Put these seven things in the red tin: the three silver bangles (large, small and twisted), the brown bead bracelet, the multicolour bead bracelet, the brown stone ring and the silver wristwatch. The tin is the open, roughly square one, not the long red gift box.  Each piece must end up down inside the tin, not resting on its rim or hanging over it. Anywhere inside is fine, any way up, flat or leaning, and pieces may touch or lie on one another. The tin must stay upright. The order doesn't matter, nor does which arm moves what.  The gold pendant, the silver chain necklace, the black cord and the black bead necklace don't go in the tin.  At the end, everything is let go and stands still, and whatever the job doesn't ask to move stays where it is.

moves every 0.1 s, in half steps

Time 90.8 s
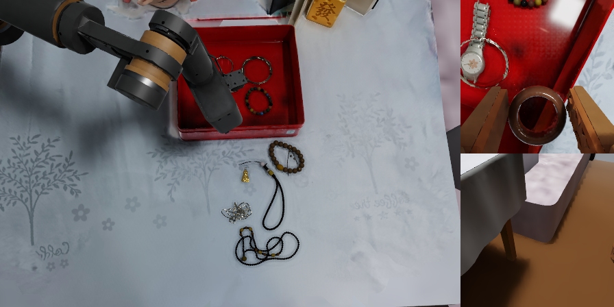C575 R506671163583538541545498411072e393686094 L499667320519598510546500411028e412610339

L474576621496508507490e464544569
L445618686495512511490e441566602
L444602658495508509490e443556585
L471548570e473524536
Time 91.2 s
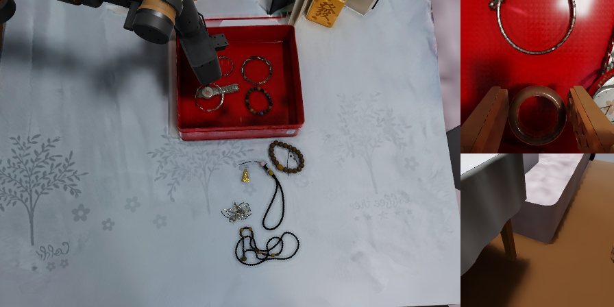C575 R506671163583538541545498411072e393686094 L489686350513599507540501408028e403620354

L492512512
hold
hold
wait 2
L501512498
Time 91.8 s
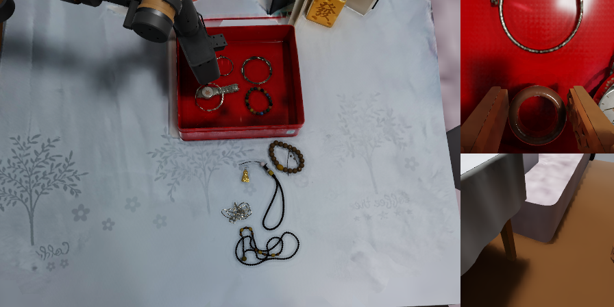C575 R506671163583538541545498411072e393686094 L489686349514599506540500408028e403621354

L500524500
L500524500
L500512500500500500514
L500502500500500500513
